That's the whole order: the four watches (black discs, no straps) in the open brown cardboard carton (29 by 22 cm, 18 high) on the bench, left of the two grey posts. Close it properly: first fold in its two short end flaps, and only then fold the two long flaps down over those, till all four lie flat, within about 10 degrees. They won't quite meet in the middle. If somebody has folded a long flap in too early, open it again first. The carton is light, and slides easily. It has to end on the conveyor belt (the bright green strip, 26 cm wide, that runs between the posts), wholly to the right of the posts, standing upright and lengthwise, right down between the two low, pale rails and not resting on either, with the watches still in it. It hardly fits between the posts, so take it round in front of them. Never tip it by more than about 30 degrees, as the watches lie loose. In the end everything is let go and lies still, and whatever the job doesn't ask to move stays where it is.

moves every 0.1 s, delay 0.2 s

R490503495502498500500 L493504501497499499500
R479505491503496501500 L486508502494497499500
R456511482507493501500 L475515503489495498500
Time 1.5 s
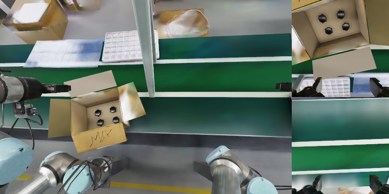C568 R615614299501587549400498505088 L396615308504589546400502506088

R436516474510490502500 L465520505485493497500
R418523467512487502500 L455526506481492496500
R406527464513485503500 L448530507478490495500
R399531463514485503500 L443533507475489494500
R396534463514484503500 L440535507474489494500
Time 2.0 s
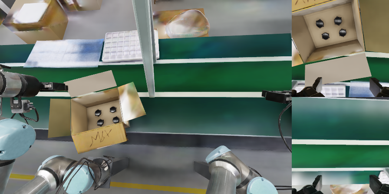C568 R595619292494582557400496495088 L385622310503595531400504498088

R395537463514485503500 L439536507473488493500
R394538464513485502500 L438536507473488493500
R394539465513486502500 L437536507473488493500
R394540465513487503500 L437536508473488493500
R393541466513488503500 L437536508473488494500
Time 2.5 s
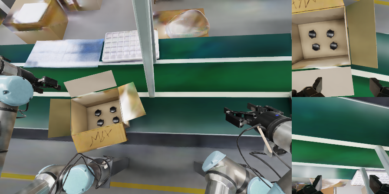C568 R566629284484574565402497480088 L369631312506600507401507485088

R392542467512488504500 L437536508473488494500
R390544467512489504500 L438536508473488494500
R389545466511489504500 L437536508473488494500
R391547470510490504500 L440535507475489494500
R394548475509491503500 L443533507476490494500
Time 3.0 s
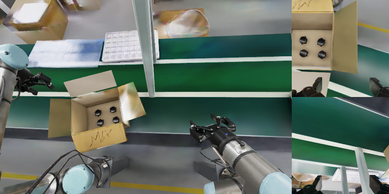C568 R532643276474565571406499466088 L349643316513596477405506470088

R403547483508492502500 L449529506478491495500
R410546490506493502500 L455526505481492496500
R425540495505495502500 L463521504484493496500
R437534498504496501500 L469518503487494497500
R454526499503497501500 L477513503490495498500
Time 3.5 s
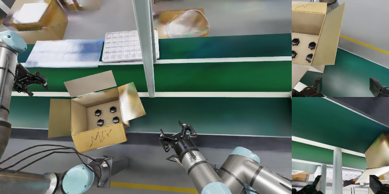C568 R504656273467559573409500459088 L334651318520589458408502460088

R468518500 L483510502493497499500
R480511500 L489506501495498499500
R489506500 L493504501
R494502500 L496502500
R497501500 L498501500
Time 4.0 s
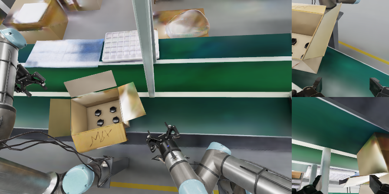C568 R494662273465558574410500457088 L330654319523585452410500457088

R498500500
hold
hold
hold
hold
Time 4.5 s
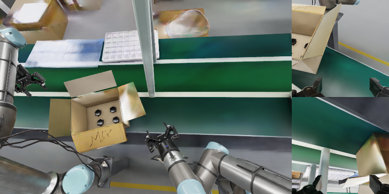C568 R494662273465558574410500457088 L329654319523584452410500457088

hold
R496507509 L501500497495500497500
R492514517 L503501494490500495500
R484528533 L508508484481500490500
R478539546 L514515475474500486500
R475542551 L519527465474499486500
R475543552 L522538459477499488500
R475541550 L524542456484500491500
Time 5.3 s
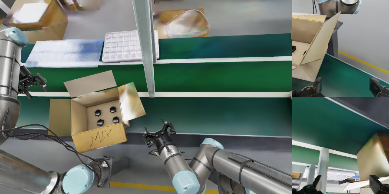C568 R490669281465557574410500457088 L331657314529573438410500457088

R476539548 L524544454490500494500
R480530542 L523538459496500498500
R484522537 L521530465501500500500
R490500525 L517516476504500502500
R496481516 L513504487506500503500
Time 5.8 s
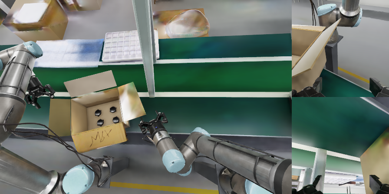C568 R483680296465557574410500457088 L337669302534562429410500457088

R494460507 L512492495505499503500
R490444501500498500500 L513484500504499502500
R476438499499487499500 L521477499503488501500
R464437499498476498500 L529473498502477501500
R454440499493470494500 L538463497502470501500
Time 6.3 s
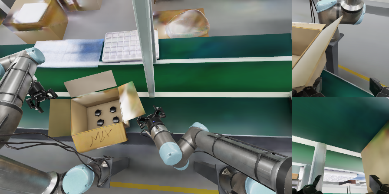C568 R480671300464558573410500456088 L341669298533566433410500456088

R450443499488467491500 L544453497502467501500
R441452502489466490500 L553456494502466502500
R434459505490466491500 L561461491503466502500
R427472508493466492500 L568474487503466503500
R423483512495467494500 L572485484503467504500
